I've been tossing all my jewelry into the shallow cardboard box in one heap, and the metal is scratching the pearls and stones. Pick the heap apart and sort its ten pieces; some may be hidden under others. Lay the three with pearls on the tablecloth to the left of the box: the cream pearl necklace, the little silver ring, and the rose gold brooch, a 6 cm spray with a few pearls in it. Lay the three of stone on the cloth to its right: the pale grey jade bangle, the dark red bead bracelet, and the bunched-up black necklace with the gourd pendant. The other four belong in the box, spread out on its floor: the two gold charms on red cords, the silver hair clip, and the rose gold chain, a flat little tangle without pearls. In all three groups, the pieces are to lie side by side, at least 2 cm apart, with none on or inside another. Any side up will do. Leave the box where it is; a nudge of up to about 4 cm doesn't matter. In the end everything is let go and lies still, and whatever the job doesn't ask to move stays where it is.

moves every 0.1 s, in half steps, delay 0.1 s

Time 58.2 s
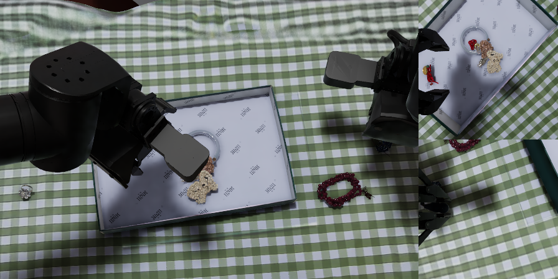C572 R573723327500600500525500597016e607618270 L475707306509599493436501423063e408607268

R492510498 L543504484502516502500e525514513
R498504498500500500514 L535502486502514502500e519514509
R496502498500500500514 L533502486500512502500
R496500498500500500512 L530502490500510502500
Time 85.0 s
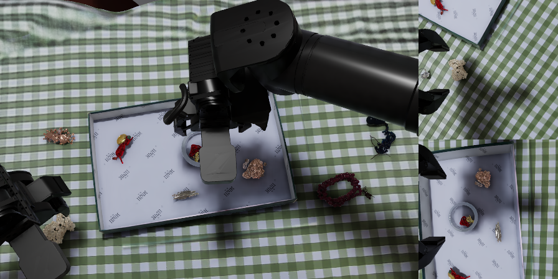C572 R498708318499600500400499492086e565621284 L432706277504600495421500439062e378604229

R483502513500502500500
R489502513
R491502511
R490502509
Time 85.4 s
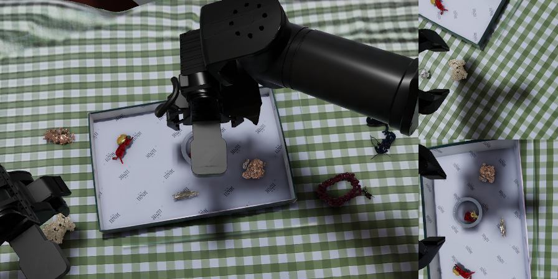C572 R495708320499600500400499493086e560621284 L432706277504600495421500439062e378604229

R488502507
R490502509
R492502506
R498502504
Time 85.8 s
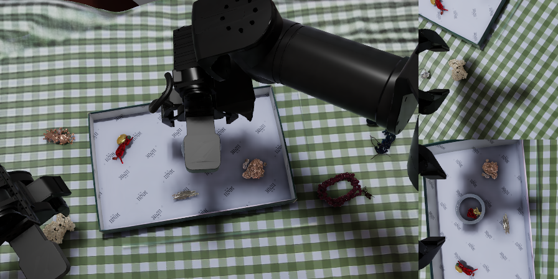C572 R493708322499600500400499493086e557621284 L432706277504600495421500439062e378604229

hold
hold
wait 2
R501524484
R502546468500502500500
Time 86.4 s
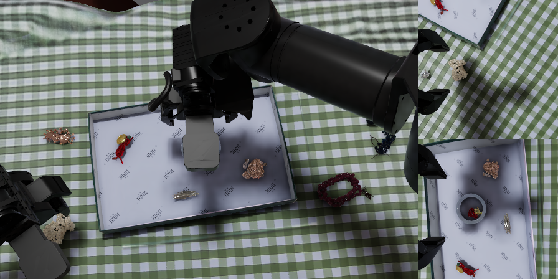C572 R493708322499600500400499493086e556621284 L432706277504600495421500439062e378604229

R506562460
R506558466
R505544476
R503536486
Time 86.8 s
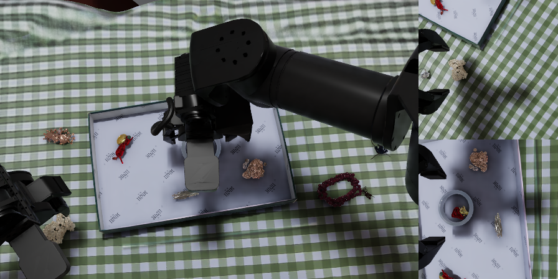C572 R493718316499600500400499494086e557626282 L432706277504600495421500439062e378604229

R500534494500500498500
R502530496
R502526496
R502518498
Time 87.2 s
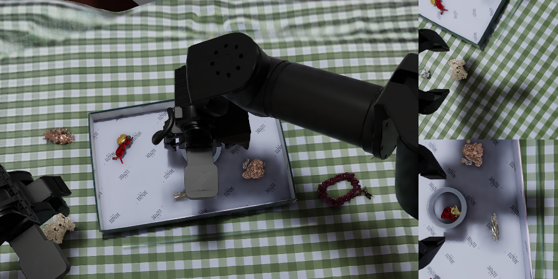C572 R493724315500600500400500494086e555628281 L432706277504600495421500439062e378604229

R502514498
R500514498e495516490
R502516498e493518490
R498516494
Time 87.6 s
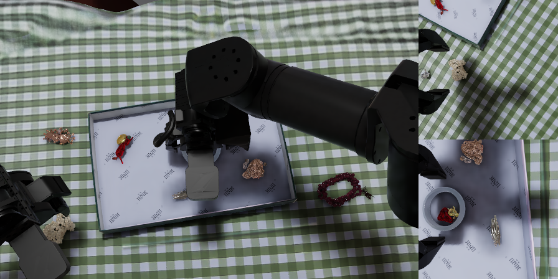C572 R494727316500600501400501494086e553630280 L432706277504600495421500439062e378604229

R498516496
R500510498
R502506498
hold
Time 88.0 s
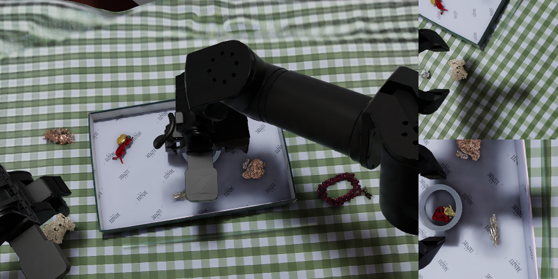C572 R493729315500600500400500494086e552631278 L432706277504600495421500439062e378604229

hold
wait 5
R500500498500500500460
R500500498500500500460
R502492500500500500460
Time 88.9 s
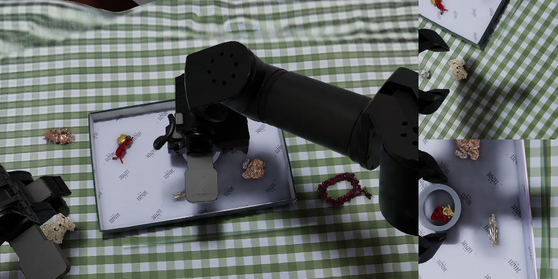C572 R493729315500600500400500494074e552632278 L432706277504600495421500439062e378604229

R504482502500500500460
R500462502500502500460
R498448504500502500460
R507432516
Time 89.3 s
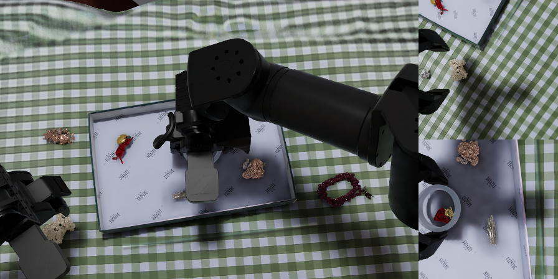C572 R494725314501600499400501494072e555630280 L432706277504600495421500439062e378604229

R520420529
R537414544
R543416552
R528448536
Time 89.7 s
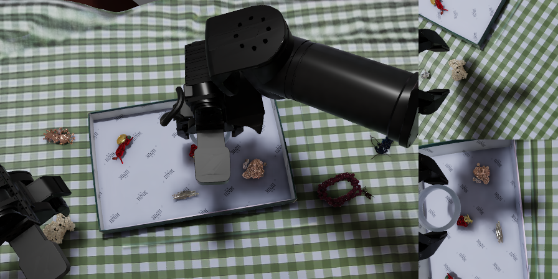C572 R499711319501600499400501494072e562625283 L432706277504600495421500439062e378604229

R509478518
R498496500
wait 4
R525498511500508502490
R549500521500516502490
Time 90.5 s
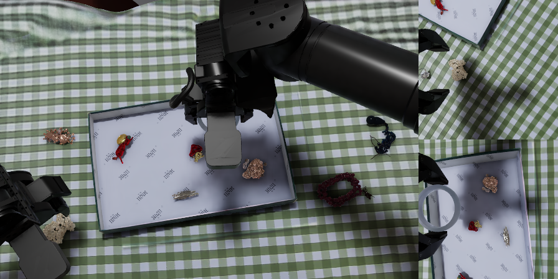C572 R501706323500600500400500495072e566622284 L432706277504600495421500439062e378604229

R568504528500522500490
R563506524498522500490
R563506524498522500490
R564506526498522500490
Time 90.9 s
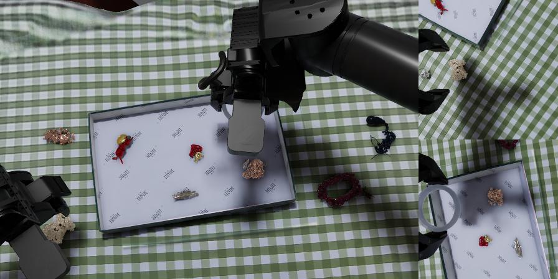C572 R513706328500600499400500509072e574622283 L432706277504600495421500439062e378604229

R566506526498522500490
R566506526498522502490
R566506528498522502490
R566506528498522500490
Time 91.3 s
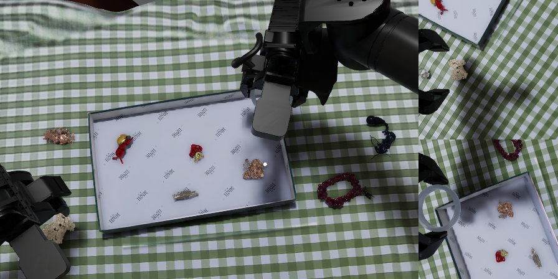C572 R525707333499600498403499523072e580622282 L432706277504600495421500439062e378604229

R566506526500522500490
R566506526500522500490
R566508526498524500490
R564510526498524502490
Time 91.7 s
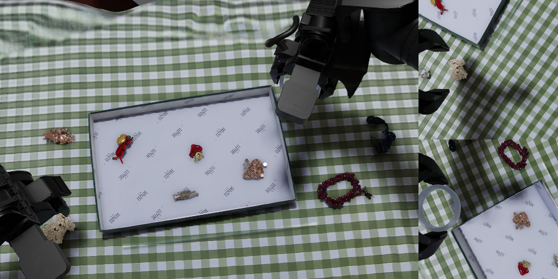C572 R538708338499600497407500537072e585621281 L432706277504600495421500439062e378604229

R553530521500524500490
R543550516502522498490
R520566505502518498490
R508572498502516498490
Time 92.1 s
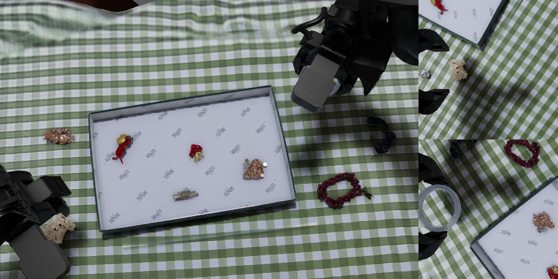C572 R547714343498600499414499551072e585623280 L432706277504600495421500439062e378604229

R500564496502512498490
R502556496500510498490
R502542496500508498490
R504532496500506498490
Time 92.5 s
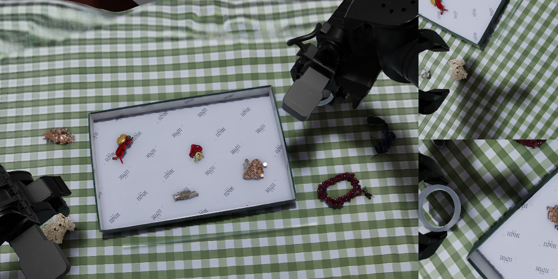C572 R547725343499600500418499558072e580628279 L432706277504600495421500439062e378604229

R502520498
R502512500
R500506498500500500514
R500502498500500498514
